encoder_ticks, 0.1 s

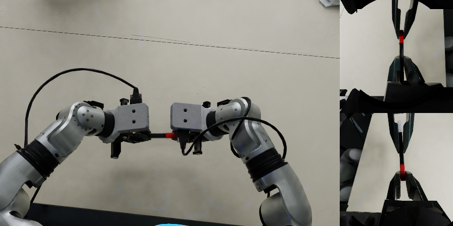R joints -65 -24 47 31 10 25 71, 309 28 54, -11 68 -72, 99 14 -3, 10. L joints -55 62 -51 3 -40 23 -51, 298 89 57, 11 -68 -72, -98 -19 3, 9. Camera 69 6 939, 31 5 -95, 15 -99 0
1303,1779,2578,2401,2161,2329,2857,10,1417,2754,1469,2077,1596,2315,1463,9

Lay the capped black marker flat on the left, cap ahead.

1302,1801,2578,2408,2161,2321,2848,0,1418,2748,1470,2075,1598,2307,1463,0
